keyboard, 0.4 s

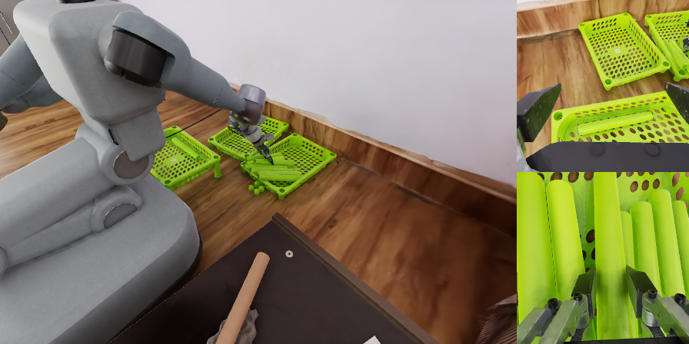R 63 800 993, 48 87 -8, 45 -32 -83, 29. L -449 486 1097, 68 57 46, 56 1 -83, 101. Camera 866, 0 66 75, 100 0 0

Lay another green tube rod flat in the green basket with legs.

R> r38 q2 x29
